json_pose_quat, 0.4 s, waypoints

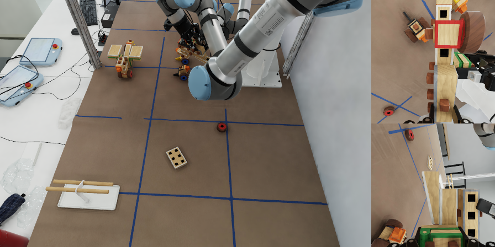R 368 57 193, 55 77 -31, 24 21 95, 64. L 368 123 263, -55 3 -84, -55 -77 33, 31. Camera 385 1124 1007, 2 -57 -82, -100 -4 0
{"right": {"position": [0.368, 0.057, 0.193], "rotation": [0.157, 0.275, 0.762, 0.564], "gripper": 0.064}, "left": {"position": [0.368, 0.123, 0.263], "rotation": [0.086, 0.900, -0.330, -0.273], "gripper": 0.031}}

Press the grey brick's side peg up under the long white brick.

{"right": {"position": [0.367, 0.057, 0.194], "rotation": [0.159, 0.273, 0.763, 0.564], "gripper": 0.024}, "left": {"position": [0.365, 0.121, 0.257], "rotation": [0.086, 0.899, -0.330, -0.273], "gripper": 0.000}}
